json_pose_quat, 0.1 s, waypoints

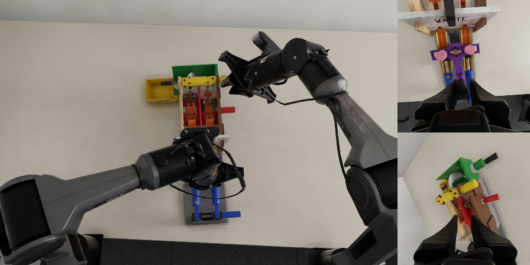R 387 -38 192, 19 54 -82, -34 -75 -57, 21. L 170 6 139, 7 -9 -99, 3 -100 9, 21. Camera -3 12 840, 38 3 -93, 5 -100 -1
{"right": {"position": [0.387, -0.038, 0.192], "rotation": [0.296, -0.935, 0.191, -0.039], "gripper": 0.021}, "left": {"position": [0.170, 0.006, 0.139], "rotation": [0.043, 0.998, 0.015, 0.032], "gripper": 0.021}}

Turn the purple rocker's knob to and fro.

{"right": {"position": [0.387, -0.038, 0.193], "rotation": [0.293, -0.936, 0.190, -0.042]}, "left": {"position": [0.173, -0.006, 0.136], "rotation": [0.051, 0.979, 0.193, -0.034], "gripper": 0.020}}
